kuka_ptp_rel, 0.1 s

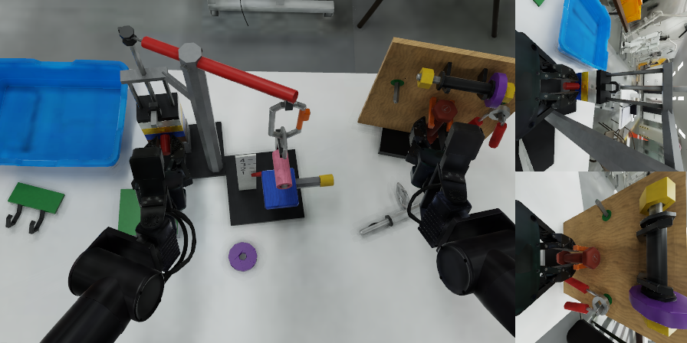R joints -25 -32 57 -60 -62 -12 -28, 584 -316 121, 85 -17 -50, -20 -98 0, 31. L joints -12 19 -38 -68 37 -2 31, 545 200 108, 86 10 -50, 12 -99 0, 27. Camera 171 15 1012, 33 0 -94, 1 -100 0

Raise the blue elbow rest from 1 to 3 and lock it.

R: PTP_REL {A1 1.25, A2 -1.86, A3 0.07, A4 -3.68, A5 -0.12, A6 0.17, A7 -1.66}
R: GRIP(44.7)
L: PTP_REL {A1 1.57, A2 1.16, A3 -0.11, A4 -3.26, A5 0.16, A6 0.71, A7 1.24}
L: GRIP(37.2)
